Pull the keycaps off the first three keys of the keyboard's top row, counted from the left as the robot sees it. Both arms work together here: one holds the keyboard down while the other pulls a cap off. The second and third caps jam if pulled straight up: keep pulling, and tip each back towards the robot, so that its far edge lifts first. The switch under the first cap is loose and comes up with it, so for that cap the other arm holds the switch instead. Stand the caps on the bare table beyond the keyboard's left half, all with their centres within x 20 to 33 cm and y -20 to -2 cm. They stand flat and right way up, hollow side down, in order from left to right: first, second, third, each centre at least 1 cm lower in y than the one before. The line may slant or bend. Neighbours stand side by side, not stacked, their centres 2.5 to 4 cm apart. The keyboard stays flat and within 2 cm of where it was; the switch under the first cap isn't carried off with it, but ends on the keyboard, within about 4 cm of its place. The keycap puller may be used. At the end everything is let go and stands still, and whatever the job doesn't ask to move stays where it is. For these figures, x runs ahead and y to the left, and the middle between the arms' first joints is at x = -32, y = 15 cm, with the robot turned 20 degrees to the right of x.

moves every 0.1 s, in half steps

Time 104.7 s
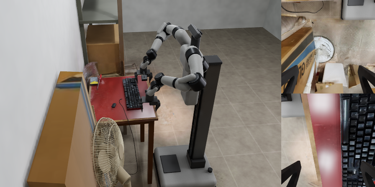C535 R507783696503600502400503494089e554694754 L514780602496600499600504509090e574693554

R490506501490500499460 L488506517500500500460
R478508500480498500460 L480512536500500498460
R467510509476500500460 L466516555502500498460
R471512511476502498471 L464520563502500498471
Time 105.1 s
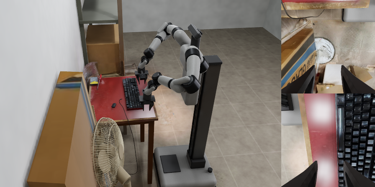C535 R503785695504599488400503492033e556694755 L509782608496600498599504510033e566698556

R471512509476502500487e510490503 L461520565502500498487e428534535
R471512509476500500500e506492503 L463520567e432530539
R465506509476500502500 L461516565
R461502504474500501500 L461518566
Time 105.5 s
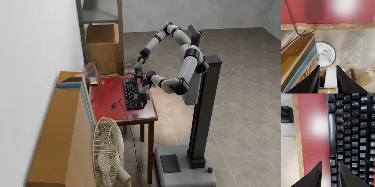C535 R497787696506595470400503491025e557694756 L501786620497600499599503510025e553705564

R481506506486502501500 L478512542
R483508506486502499500 L480512542
R474504499478498500500 L471518547500496496500
R465510507476500500500 L461520565
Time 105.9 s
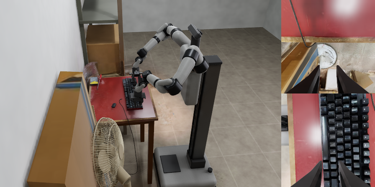C535 R493790698506591458400502491025e557697756 L494790628497600498599503511025e546710571

R484506498484500498500 L479508548
R486504495482498498500 L480510544
R477502494476496500500 L471516549
R467510505476500500500 L461518566
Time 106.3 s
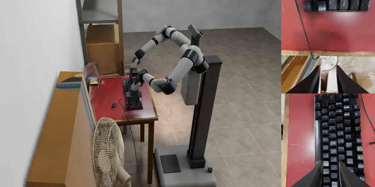C535 R488792698507584446400502491025e555702756 L488793637498600498599503511025e539714579

R486508499484500498500 L481508548
R484506494482498498500 L480512542
R475502493474496499500 L469522547502498496500
R470508501474498497500 L466524559
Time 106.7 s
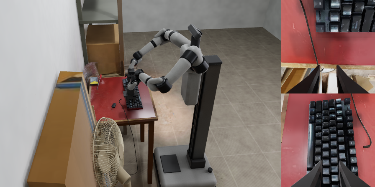C535 R484794698508575434401502490025e553708755 L481797645498600498599502513025e534718588

R488508497484498496500 L485512547
R485504492484498498500 L489514533
R475500493478498502500 L485520525
R472506499480500500500 L486522523
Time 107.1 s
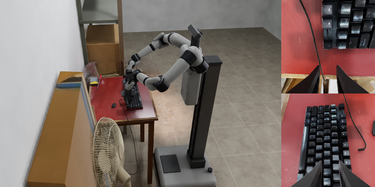C535 R480796698509566426401502489025e550716753 L478800650498600499599502513025e532721595

R486508495484498498500 L491516527
R491498491488498501500 L494508520
R486496497488498501500 L497508512500498498500
R482496500488498501500 L497508510
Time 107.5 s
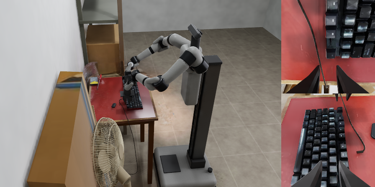C535 R478797698511560420401502488025e549722751 L476803653498600499599502513025e531722598

R484500498488500501500 L497508510
R489498493488498501500 L499506508
R488498497490498501500 L499506508
R490496497494500501500 L499504508
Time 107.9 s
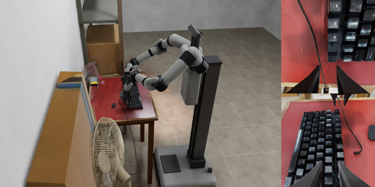C535 R477799698511554417401502488025e547727749 L475804653499600498599501513025e531723600

R490496497492500501500 L499502506
R488496499490500501500 L501500506
R490496499494500501500 L502500504
R494494495 L502500504
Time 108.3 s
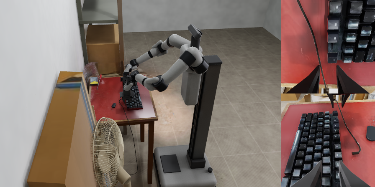C535 R476799698511551415401502488025e546729747 L475804653499600499599501513025e531723600

R494490497 L502498504
R494490499 L502498504
R494490499
R494490499
R496492500
R498494500
